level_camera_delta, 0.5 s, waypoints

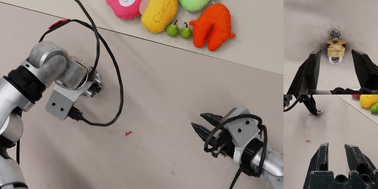R 112 730 116, -68 49 54, 69 17 71, 22. L -116 828 216, 9 99 13, -83 0 56, 39. Camera 846, 0 97 22, 100 0 0

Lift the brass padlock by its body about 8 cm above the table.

R500500500500500500499 L499505501500500501461
